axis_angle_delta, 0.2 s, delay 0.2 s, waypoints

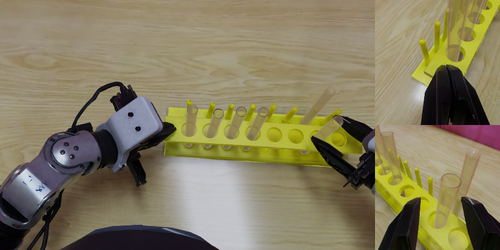R 265 -206 124, 67 64 -38, 68 -74 -4, 40. L 267 22 96, 39 -72 -57, -88 -48 0, 0. Camera 111 -11 715, 26 1 -97, 4 -100 0

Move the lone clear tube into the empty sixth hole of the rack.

right position: 0.6 0.8 -0.5; rotation: -0.49 -0.29 0.82 0.3; gripper: 3.9
left position: -0.3 0.3 -1.0; rotation: 0.86 0.50 0.06 0.7
